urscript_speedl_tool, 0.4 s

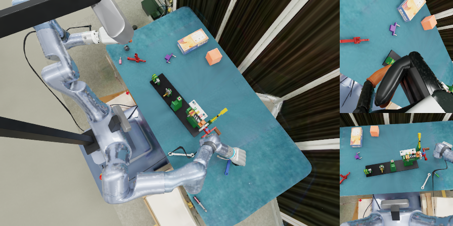R 350 994 3, 0 89 46, 97 12 -23, 11, tips -33 97 108, -57 108 137, -43 77 79, -57 76 66, -73 78 56. L -210 752 558, 57 82 6, 81 -55 -23, 11, tips 11 97 113, 35 115 139, 30 83 80, 44 81 69, 59 84 56. Camera 1051, 0 97 24, 100 0 0

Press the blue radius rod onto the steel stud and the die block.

speedl(in_tool([0.061, -0.091, -0.092, 0.00, 0.41, 0.57]), a=5) # right
rq_move(255) # right
set_thumb([0.000, 0.000, 0.000]) # right
set_index([0.000, 0.000, 0.000]) # right
set_middle([0.000, 0.000, 0.000]) # right
set_ring([0.000, 0.000, 0.000]) # right
set_little([0.000, 0.000, 0.000]) # right
speedl(in_tool([0.000, 0.000, 0.000, 0.00, 0.00, 0.00]), a=5) # left
rq_move(214) # left
set_thumb([0.000, 0.000, 0.000]) # left
set_index([0.000, 0.000, 0.000]) # left
set_middle([0.000, 0.000, 0.000]) # left
set_ring([0.000, 0.000, 0.000]) # left
set_little([0.000, 0.000, 0.000]) # left
